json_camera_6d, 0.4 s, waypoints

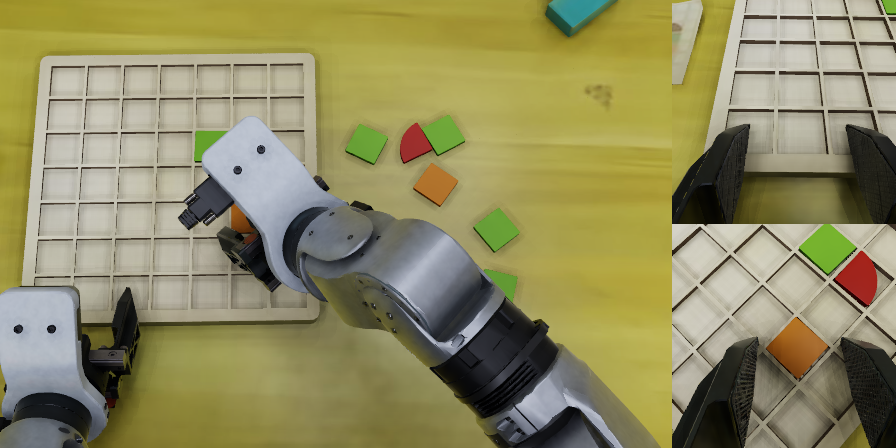R -64 -6 719, -47 -19 86, 71 -66 24, 44. L -181 53 706, 0 -63 78, 100 -1 0, 53. Camera 705, 0 -31 -95
{"right": {"position": [-0.064, -0.006, 0.719], "rotation": [-0.524, -0.725, -0.447, 0.713, -0.661, 0.236], "gripper": 0.044}, "left": {"position": [-0.181, 0.053, 0.706], "rotation": [-0.008, -0.777, -0.630, 1.000, -0.007, -0.003], "gripper": 0.053}}

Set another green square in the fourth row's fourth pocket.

{"right": {"position": [-0.064, -0.009, 0.716], "rotation": [-0.520, -0.725, -0.451, 0.714, -0.659, 0.236], "gripper": 0.044}, "left": {"position": [-0.180, 0.069, 0.718], "rotation": [0.014, -0.818, -0.575, 1.000, 0.013, 0.006], "gripper": 0.052}}
